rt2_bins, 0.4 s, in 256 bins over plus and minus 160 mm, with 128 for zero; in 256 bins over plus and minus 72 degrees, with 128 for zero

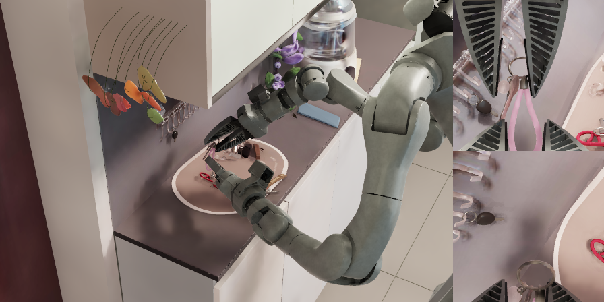R 554 6 156, 68 43 -60, -41 -45 -79, 33. L 523 54 128, 84 -53 -14, -42 -46 -78, 32. Camera -296 1349 1327, 41 -68 -60, -86 -51 0

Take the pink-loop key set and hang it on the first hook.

0 128 128 128 128 128 128 193 124 131 129 128 128 128 164
